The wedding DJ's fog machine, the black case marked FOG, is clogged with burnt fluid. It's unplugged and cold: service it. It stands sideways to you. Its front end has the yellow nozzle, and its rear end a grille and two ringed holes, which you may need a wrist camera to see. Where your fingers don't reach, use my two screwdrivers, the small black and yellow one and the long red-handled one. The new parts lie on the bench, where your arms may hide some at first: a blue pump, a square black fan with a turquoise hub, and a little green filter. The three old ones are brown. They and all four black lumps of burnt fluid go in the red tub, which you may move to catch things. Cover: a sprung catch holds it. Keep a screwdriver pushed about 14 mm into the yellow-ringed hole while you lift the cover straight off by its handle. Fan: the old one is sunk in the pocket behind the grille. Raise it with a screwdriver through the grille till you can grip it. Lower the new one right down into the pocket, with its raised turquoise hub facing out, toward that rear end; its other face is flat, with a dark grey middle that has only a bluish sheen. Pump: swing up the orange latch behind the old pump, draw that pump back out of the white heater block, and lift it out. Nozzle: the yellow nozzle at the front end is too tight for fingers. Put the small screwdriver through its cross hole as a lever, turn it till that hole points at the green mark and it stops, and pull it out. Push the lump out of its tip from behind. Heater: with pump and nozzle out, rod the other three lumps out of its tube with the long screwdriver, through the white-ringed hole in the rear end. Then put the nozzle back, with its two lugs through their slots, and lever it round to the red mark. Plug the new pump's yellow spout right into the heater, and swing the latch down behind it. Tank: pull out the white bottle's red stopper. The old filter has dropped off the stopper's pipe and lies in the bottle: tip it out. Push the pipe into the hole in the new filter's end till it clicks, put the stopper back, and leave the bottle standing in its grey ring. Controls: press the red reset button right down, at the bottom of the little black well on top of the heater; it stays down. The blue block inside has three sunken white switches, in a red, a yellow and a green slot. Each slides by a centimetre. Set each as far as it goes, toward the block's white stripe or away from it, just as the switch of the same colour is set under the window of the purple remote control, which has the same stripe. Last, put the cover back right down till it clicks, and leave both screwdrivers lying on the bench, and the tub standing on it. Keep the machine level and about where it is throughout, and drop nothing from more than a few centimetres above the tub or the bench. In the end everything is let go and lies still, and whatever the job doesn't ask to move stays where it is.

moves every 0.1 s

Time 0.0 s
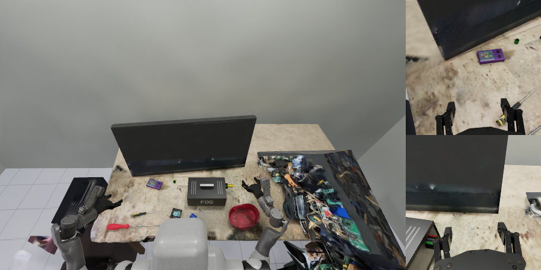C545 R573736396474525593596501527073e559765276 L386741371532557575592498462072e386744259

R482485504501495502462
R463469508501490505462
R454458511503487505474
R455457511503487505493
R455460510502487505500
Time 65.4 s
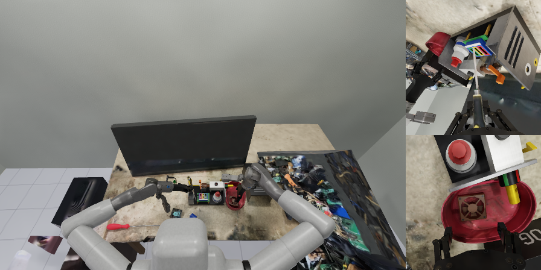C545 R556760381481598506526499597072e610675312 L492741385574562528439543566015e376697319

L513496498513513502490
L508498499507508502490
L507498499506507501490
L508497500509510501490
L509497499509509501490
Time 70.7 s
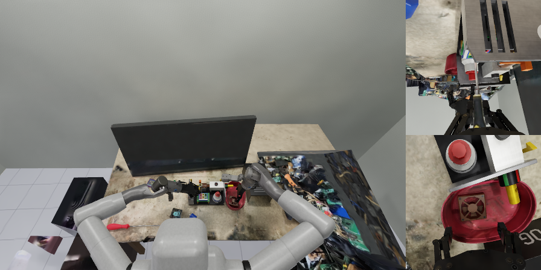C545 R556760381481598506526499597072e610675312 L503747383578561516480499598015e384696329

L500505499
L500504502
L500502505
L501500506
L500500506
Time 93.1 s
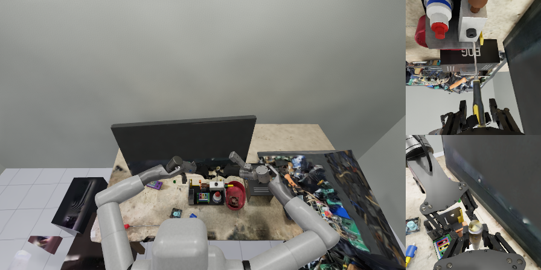C545 R524720402416540538541499591020e615685305 L523727401578559518479498598037e405687343

L498497499
L498496498
L497496499
L498496499
L497496499
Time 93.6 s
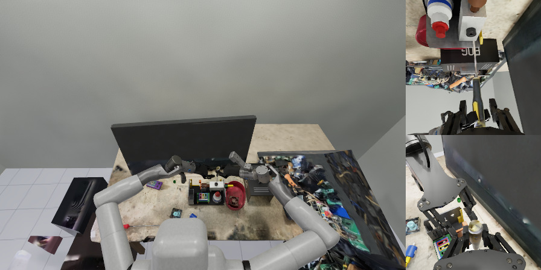C545 R524720402416540538541499591020e615685305 L522726401578559518479498598037e404687342

L498497498
L499498499
hold
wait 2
R509492509494503500490
R518483518488506499490
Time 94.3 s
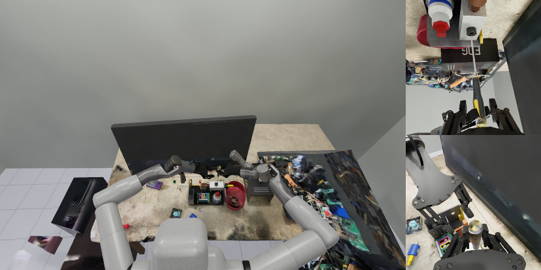C545 R526720403417542537542503591020e614684306 L521725400578559518479498598037e403686342

R522477524487507499490
R521479523487507499490
R522492523486508499490
R522501523487507499490
R521515521487507499490
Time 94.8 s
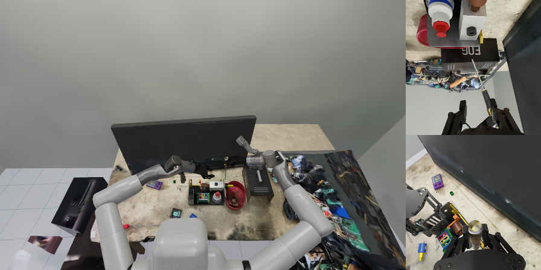C545 R538716415423554535554526580020e609679314 L521725400578559518479498598037e403686342

R518521518488506499490
R514522513490504500490
R511517510493504500490
R509515508494503500490
R506512506495502499490
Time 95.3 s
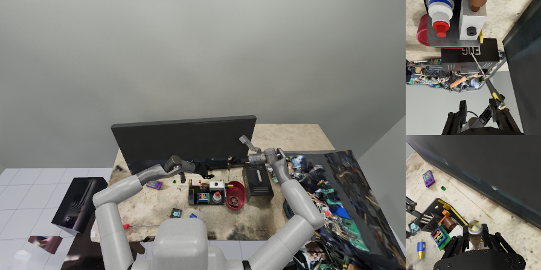C545 R544724421426559532559536572020e605679321 L521725400578559517479498598037e403686342

R505510505496502499490
R504508504497501500490
R503507504497501500490
R503506503
R503505502498501500490
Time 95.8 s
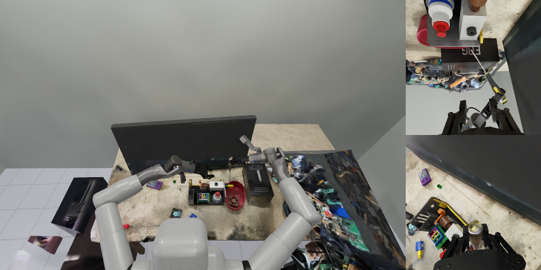C545 R546728423427561530561539569020e603680323 L521725400578559517479498598037e403686342

R503506503498502500490
R502505503
R501503502
hold
hold
